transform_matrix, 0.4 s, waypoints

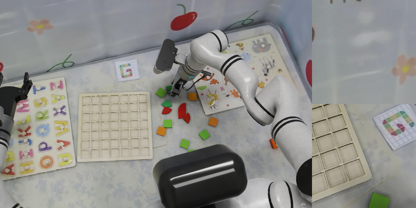R 457 -110 15, 14 22 -97, 84 -54 0, 33. L 513 327 221, 93 -26 -27, -27 -96 -1, 64. Camera -47 97 1212, 36 -11 -93, -28 -96 0
right matrix: 0.523 0.840 0.143 0.457 0.812 -0.543 0.215 -0.110 0.258 0.004 -0.966 0.015; gripper: 0.033
left matrix: 0.258 -0.271 0.927 0.513 -0.082 -0.963 -0.258 0.327 0.963 -0.009 -0.271 0.221; gripper: 0.064

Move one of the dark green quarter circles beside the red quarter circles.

right matrix: 0.523 0.840 0.144 0.457 0.813 -0.542 0.214 -0.110 0.257 0.005 -0.966 0.015; gripper: 0.021
